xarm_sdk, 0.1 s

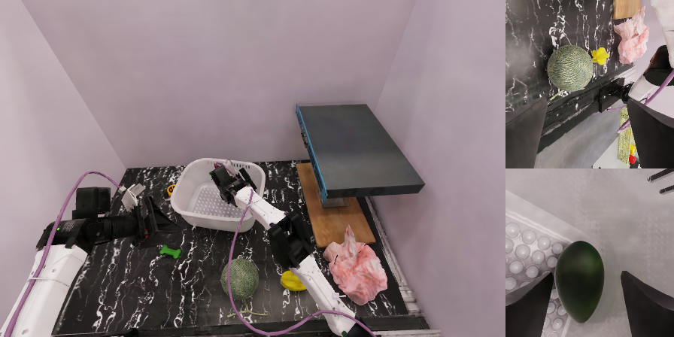R 552 -21 73, 78 -21 -59, 17 -84 52, 68. L 251 187 269, 44 -69 -58, 0 -65 76, 79. Camera -68 -53 856, 69 0 -73, -3 -100 -3
right.set_servo_cartesian([551.8, -20.9, 72.8, 138.9, -37.9, 39.8])
right.set_gripper_position(671)
left.set_servo_cartesian([251.3, 186.9, 268.5, 127.3, -16.4, 20.4])
left.set_gripper_position(775)

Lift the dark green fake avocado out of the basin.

right.set_servo_cartesian([559.2, -28.8, 39.1, 138.8, -34.8, 40.4])
right.set_gripper_position(662)
left.set_gripper_position(783)
